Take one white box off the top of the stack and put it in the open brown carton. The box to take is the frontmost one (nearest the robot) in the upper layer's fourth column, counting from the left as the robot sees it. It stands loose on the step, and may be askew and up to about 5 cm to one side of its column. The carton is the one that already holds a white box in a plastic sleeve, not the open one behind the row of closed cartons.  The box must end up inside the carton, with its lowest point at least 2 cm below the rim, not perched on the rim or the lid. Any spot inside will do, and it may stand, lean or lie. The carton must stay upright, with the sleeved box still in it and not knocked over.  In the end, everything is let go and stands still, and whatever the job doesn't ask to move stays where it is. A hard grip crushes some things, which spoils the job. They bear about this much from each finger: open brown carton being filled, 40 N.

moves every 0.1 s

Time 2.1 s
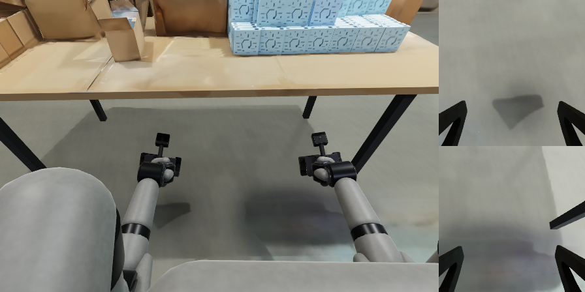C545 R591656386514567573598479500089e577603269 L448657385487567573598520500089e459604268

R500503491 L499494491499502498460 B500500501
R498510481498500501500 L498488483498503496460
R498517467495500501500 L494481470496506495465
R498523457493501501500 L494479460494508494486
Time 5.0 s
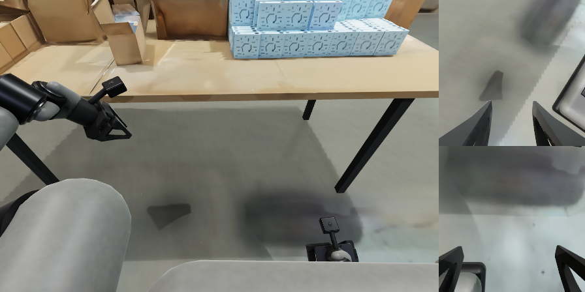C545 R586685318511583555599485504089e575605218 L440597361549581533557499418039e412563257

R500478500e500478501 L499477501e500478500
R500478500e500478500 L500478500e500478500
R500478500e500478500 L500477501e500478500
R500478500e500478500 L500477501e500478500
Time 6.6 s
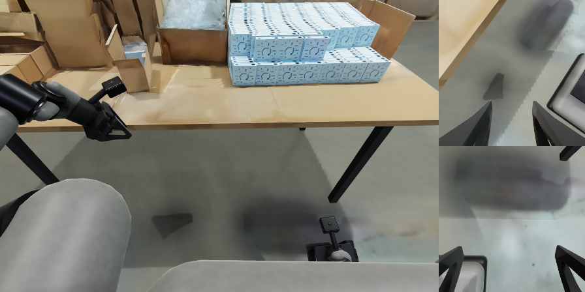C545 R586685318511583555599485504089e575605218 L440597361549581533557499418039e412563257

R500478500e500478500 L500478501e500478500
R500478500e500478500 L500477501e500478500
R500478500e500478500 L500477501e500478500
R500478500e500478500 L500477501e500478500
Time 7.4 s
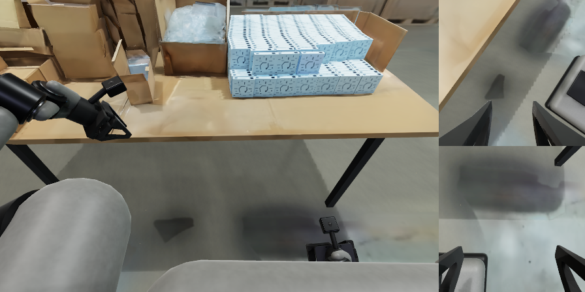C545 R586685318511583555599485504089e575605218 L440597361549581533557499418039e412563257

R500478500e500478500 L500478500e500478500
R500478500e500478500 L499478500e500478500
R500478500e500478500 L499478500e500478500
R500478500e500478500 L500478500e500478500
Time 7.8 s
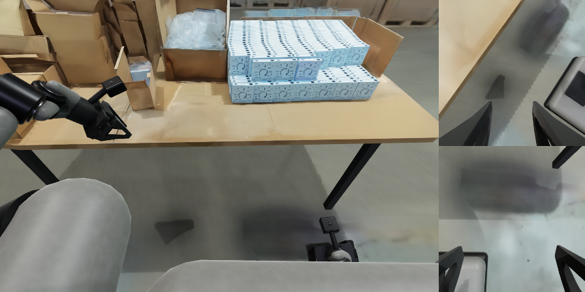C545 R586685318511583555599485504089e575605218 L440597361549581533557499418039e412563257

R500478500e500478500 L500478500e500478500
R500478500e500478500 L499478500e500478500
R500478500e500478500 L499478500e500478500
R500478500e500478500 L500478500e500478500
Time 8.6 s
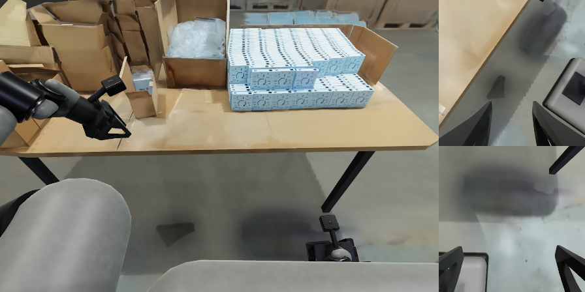C545 R586683319510582556599485504089e575605218 L440596361549581533557499418039e412562257

R501501497e499496501 Le501499499
R501501497e499496501 Le501498499
R501501497
R501501498
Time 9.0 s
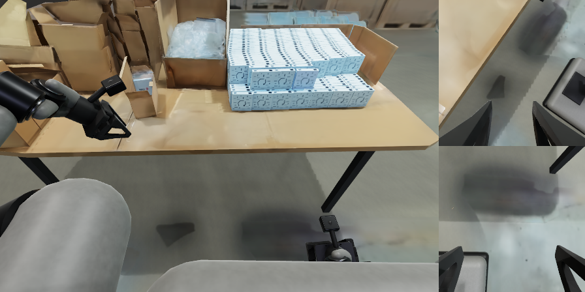C545 R586684319510583556599485504089e575605218 L440596361549581533557499418039e412562257

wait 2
B505500496
B510500491
B515500489
B518499486
B519499486
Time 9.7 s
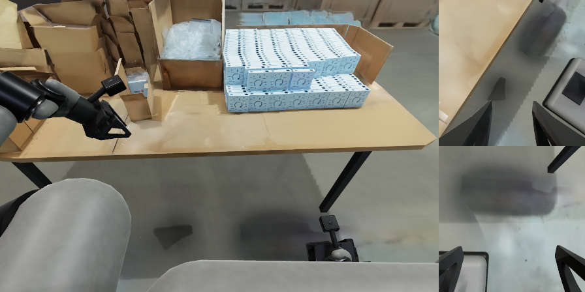C545 R586684319510583555599485504089e575605218 L440597361549581533557499418039e412562257

B519499486
B519499486
B519499486
B519499486
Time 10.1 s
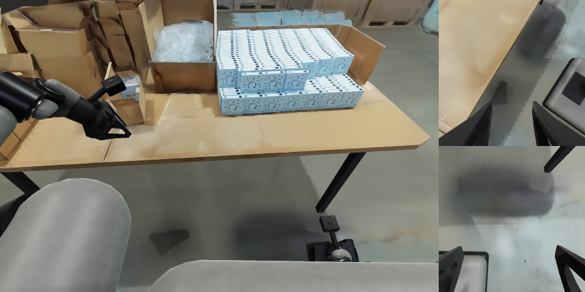C545 R586684319510583555599485504089e575605218 L440597361549581533557499418039e412562257

B519499486
B519499486
B519499486
B519499486
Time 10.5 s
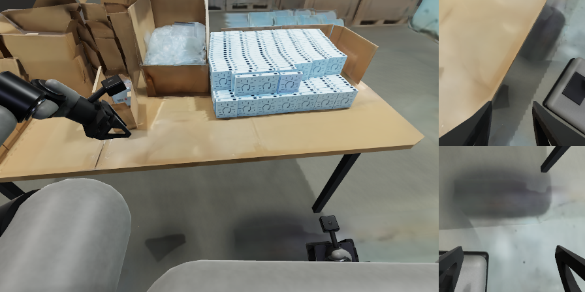C545 R586684319510583555599485504089e575605218 L440597361549581533557499418039e412562257

B519499486
B519499486
B519499486
B520499486
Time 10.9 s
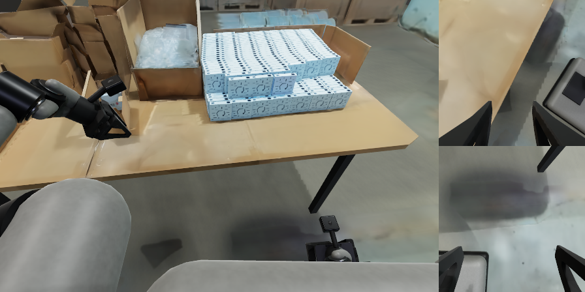C545 R586684319510583555599485504089e575605218 L440596361549581533557499418039e412562257

B520499486
B520499486
B519499486
B519499486
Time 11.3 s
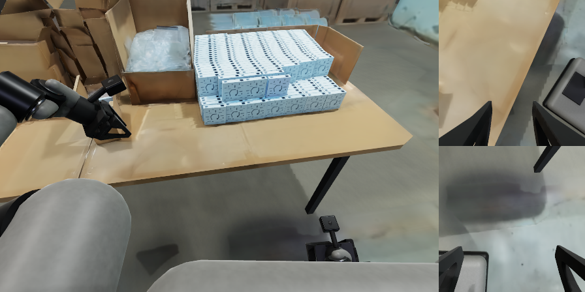C545 R586684319510583555599485504089e575605218 L440596361549581533557499418039e412562257

B519499486
B519499486
B519499486
B519499486
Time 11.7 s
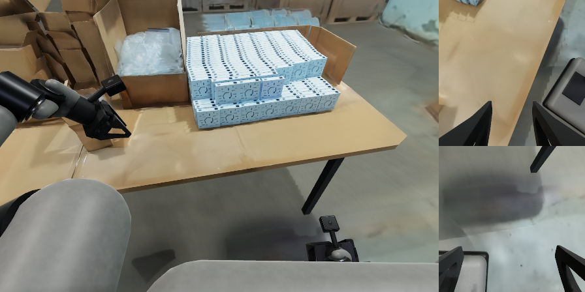C545 R586684319510583555599485504089e575605218 L440596361549581533557499418039e412562257

B519499486
B519499486
B519499486
B519499486
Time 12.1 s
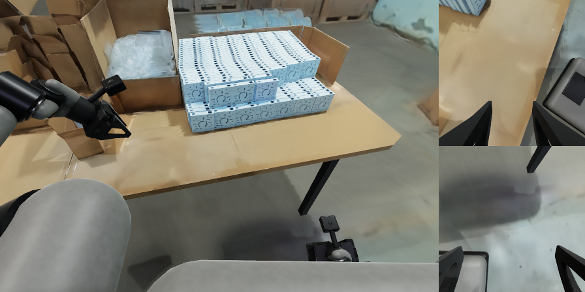C545 R586684319510583555599485504089e575605218 L440596361549581533557499418039e412562257

B519499486
B519499486
B519499486
B519499486
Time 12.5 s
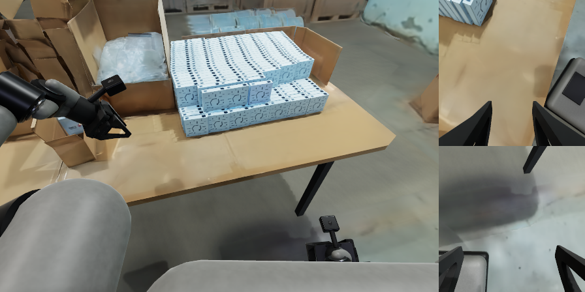C545 R586684319510583555599485504089e575605218 L440596361549581533557499418039e412562257

B520499486
B520499486
B520499486
B519499486
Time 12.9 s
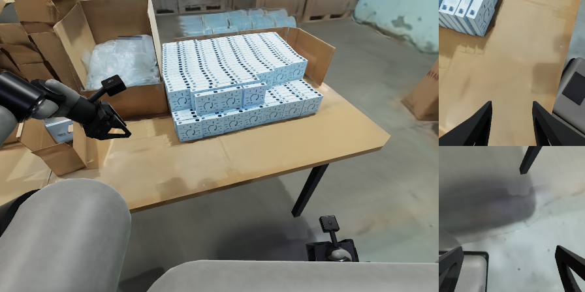C545 R586684319510583555599485504089e575605218 L440596361549581533557499418039e412562257

B519499486
B519499486
B519499486
B519499486
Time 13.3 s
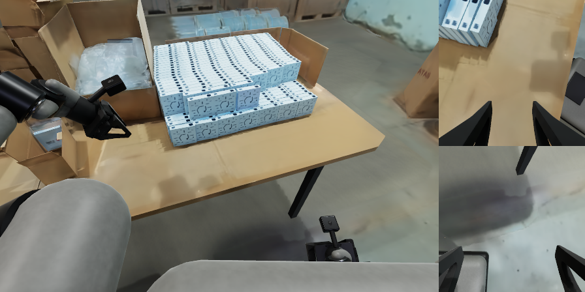C545 R586684319510583555599485504089e575605218 L440596361549581533557499418039e412562257

B519499486
B519499486
B519499486
B519499486
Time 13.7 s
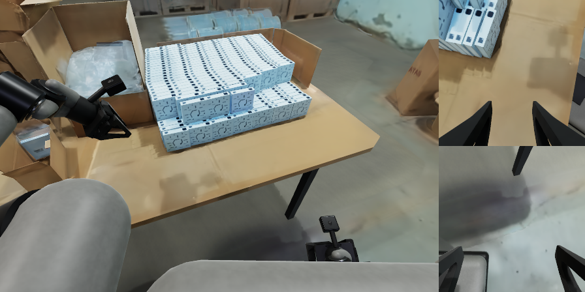C545 R586684319510583555599485504089e575605218 L440596361549581533557499418039e412562257

B520499486
B520499486
B520500486
B519500486
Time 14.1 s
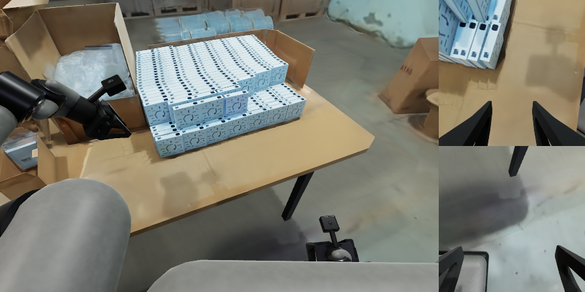C545 R586684319510583555599485504089e575605218 L440597361549581533557499418039e412562257

B519500486
B519499486
B519499486
B519499486
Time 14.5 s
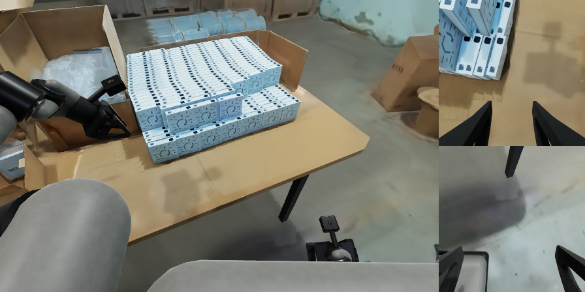C545 R586684319510583555599485504089e575605218 L440596361549581533557499418039e412562257

B519499486
B519499486
B519499486
B520499486
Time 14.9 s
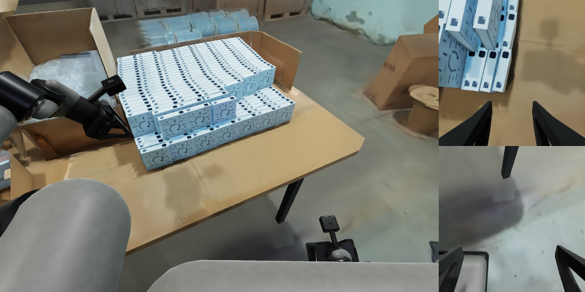C545 R586684319510583555599485504089e575605218 L440596361549581533557499418039e412562257

B520500486
B520500486
B519500486
B519499486
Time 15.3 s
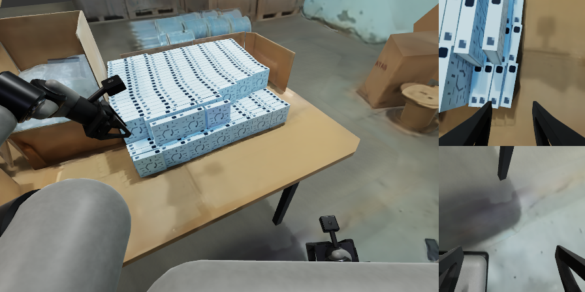C545 R586684319510583555599485504089e575605218 L440597361549581533557499418039e412562257

B519499486
B519499486
B520499486
B520499486
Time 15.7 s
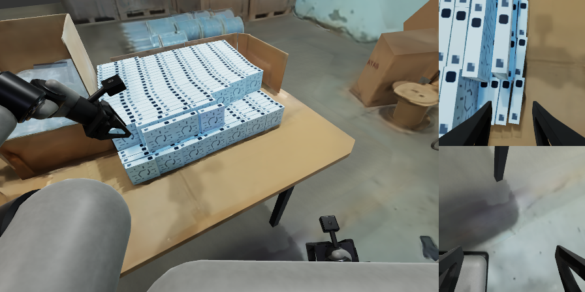C545 R586684319510583555599485504089e575605218 L440596361549581533557499418039e412562257

B519499486
B519500486
B514500490
B509500494
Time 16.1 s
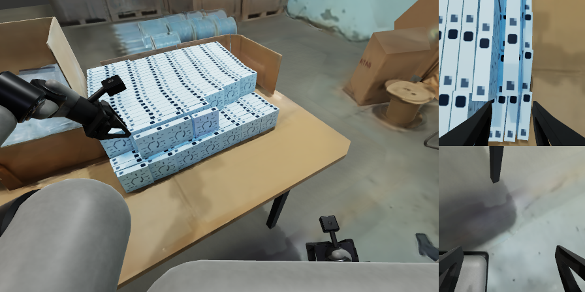C545 R586684319510583555599485504089e575605218 L440597361549581533557499418039e412562257

B505500498
hold
hold
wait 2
L508497505500501501500
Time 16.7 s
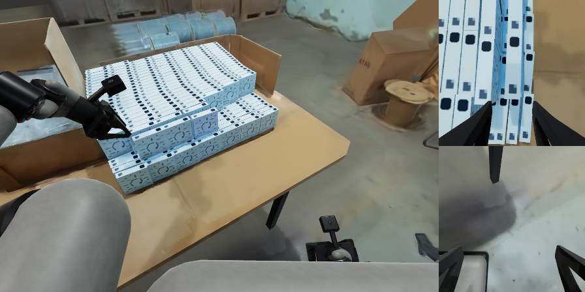C545 R586684319510583555599485504089e575605218 L441597362549581533556499417039e412561259

L516495510
L525489519499502503500
L532484526500503504500
L539479533501504504500
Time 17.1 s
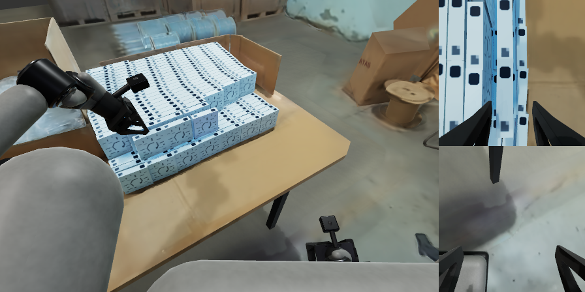C545 R586684319510583555599485504089e575605218 L451598366548584527554496416039e413556267

L543477538502504504500
L550480538501505503500
L551482536500505502500
L548486532499504502500
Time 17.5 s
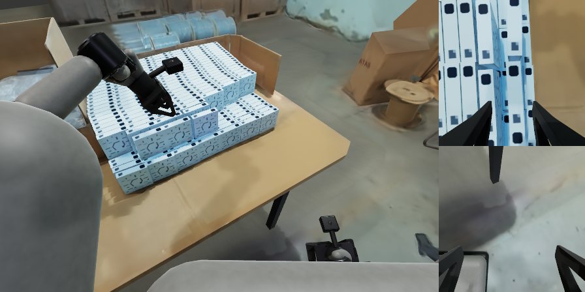C545 R586684319510583555599485504089e575605218 L469594381543587524549500413039e425553286

L545490529499504501500
L536493522500503501500
L529496515500503500500
L517497507
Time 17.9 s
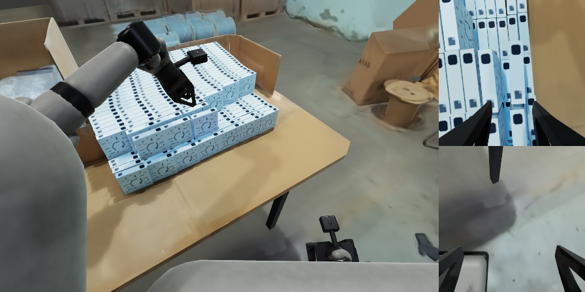C545 R586684319510583555599485504089e575605218 L482592390542588523547500412039e434552297

L506498502
L502498499
hold
L502499499
L502499499
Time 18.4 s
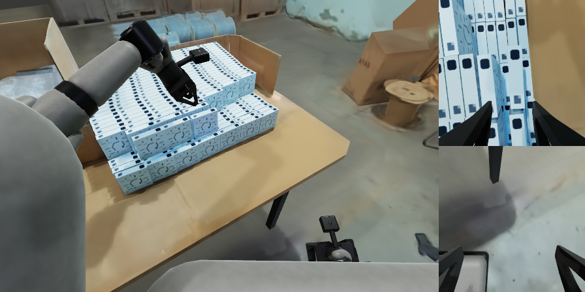C545 R586684319510583555599485504089e575605218 L482592390543588522546500411039e435552297

hold
hold
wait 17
L503504499500498500493
L505509499500496500493
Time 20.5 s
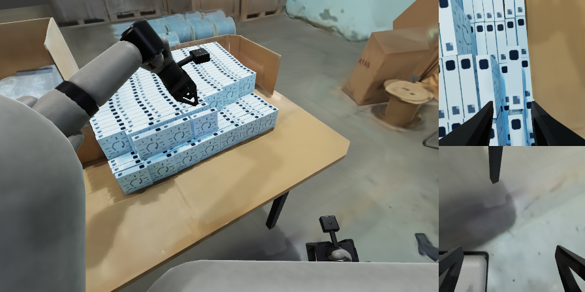C545 R586684319510583555599485504089e575605218 L483593390542588522547500412035e435553298

L507515500500496500500
L508520500500496500500
L506517501500497501500
L505514501
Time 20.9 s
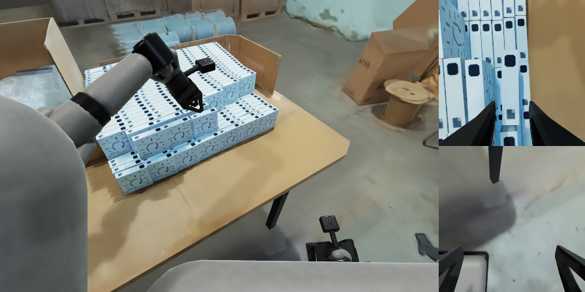C545 R586684319510583555599485504089e575605218 L486599390542588523550499413032e437557298

L501506502
L499502501
L498502501
L498501501
L498501501
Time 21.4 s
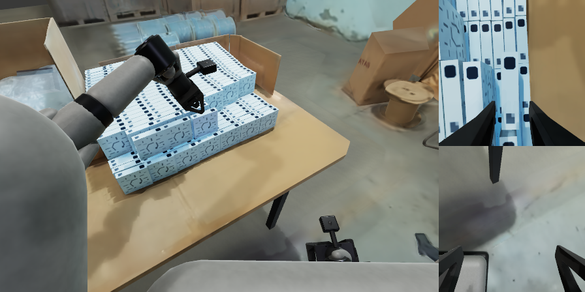C545 R586684319510583555599485504089e575605218 L487600390541588523550499413032e438557298

L498501501
hold
hold
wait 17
L501503501
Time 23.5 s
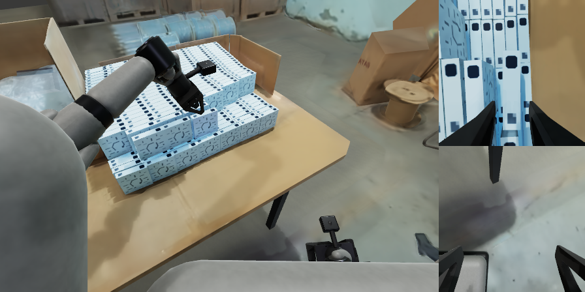C545 R586684319510583555599485504089e575605218 L486601390541588524551500414032e438558298

L503508502
L506512503
L508513503
L509513503
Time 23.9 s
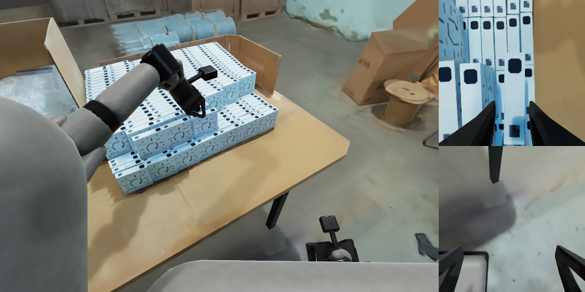C545 R586684319510583555599485504089e575605218 L488605392540588524552500414032e440560299

L509514503
L509512503
L509511502
L505505502
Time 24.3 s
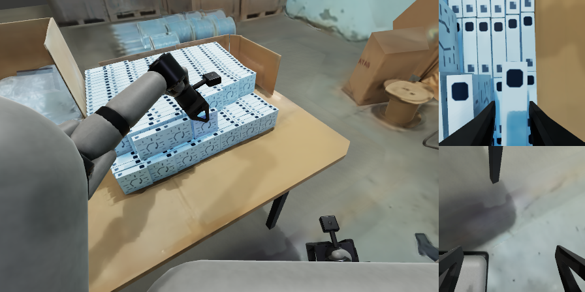C545 R586684319510583555599485504089e575605218 L490611393541588524552500414032e443562300

L503500500
L501498500500500500480
L501498500500500500480
L502498500500501500491
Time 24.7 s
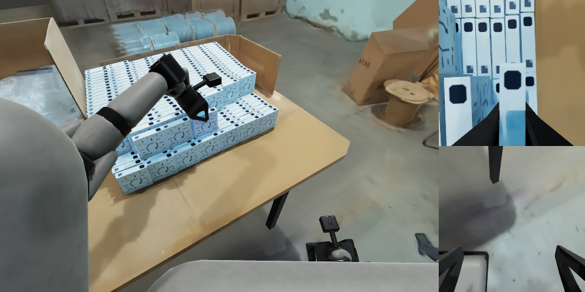C545 R586684319510583555599485504089e575605218 L490611393541588524552500414018e443562300

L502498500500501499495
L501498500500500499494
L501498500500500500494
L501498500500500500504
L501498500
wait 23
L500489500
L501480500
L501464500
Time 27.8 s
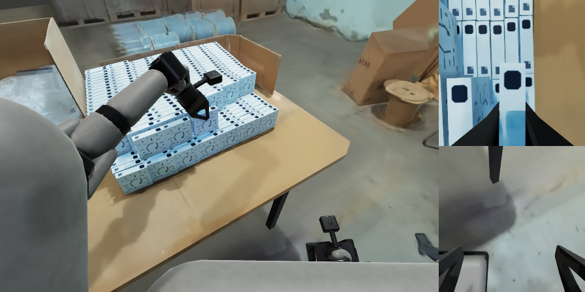C545 R586684319510583555599485504089e575605218 L491607392541588524552499415019e443561300

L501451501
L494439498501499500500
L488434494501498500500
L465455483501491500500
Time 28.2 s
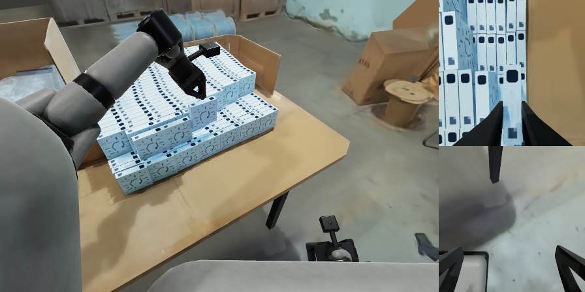C545 R586684319510583555599485504089e575605218 L488585390540588526554500416014e438552299

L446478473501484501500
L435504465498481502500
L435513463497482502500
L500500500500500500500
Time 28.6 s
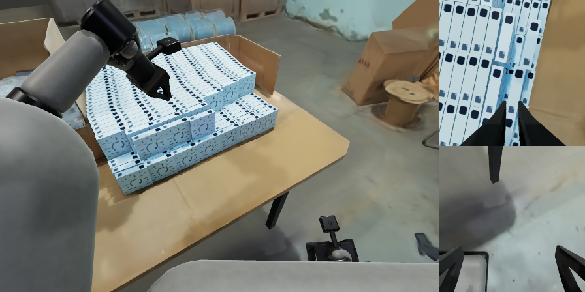C545 R586684319510583555599485504089e575605218 L467582380533588535571501430011e426554289

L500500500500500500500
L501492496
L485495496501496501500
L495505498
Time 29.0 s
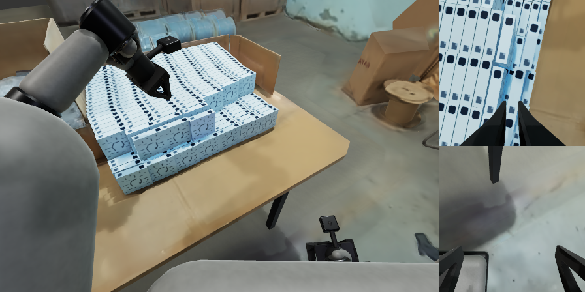C545 R586684319510583555599485504089e575605218 L467582380533587535571502430011e426554288

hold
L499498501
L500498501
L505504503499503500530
